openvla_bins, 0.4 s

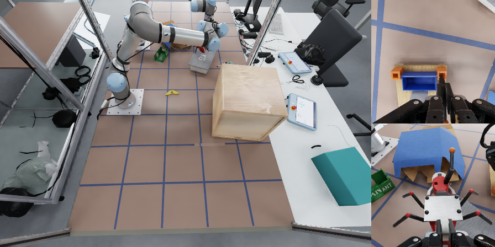R 120 -657 1277, -39 -19 90, 88 -38 30, 11. L 191 -810 1483, -3 44 90, -97 19 -12, 8. Camera 993, 2 -49 -87

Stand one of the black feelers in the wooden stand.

128 128 128 128 128 128 1 127 129 131 128 128 128 1
